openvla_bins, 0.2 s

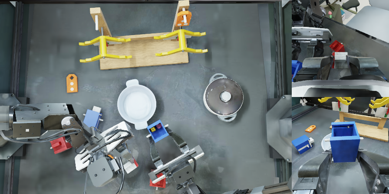R 35 100 723, -47 -81 34, 87 -49 4, 40. L -51 170 677, 52 60 60, -80 59 10, 23. Camera 857, -1 -12 -99

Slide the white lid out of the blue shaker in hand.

128 128 128 128 128 128 0 122 145 139 125 127 132 0
